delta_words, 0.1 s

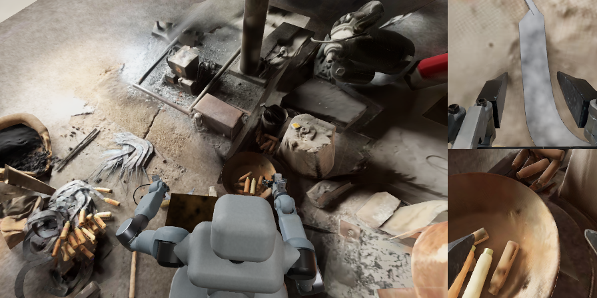R 309 1421 632, -3 60 80, 100 -2 6, 101. L -397 1627 603, -12 95 30, 93 0 37, 49. Camera 1639, 1 87 50, 100 -1 0

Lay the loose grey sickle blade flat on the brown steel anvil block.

L right 3 down 2 away 1 close 44
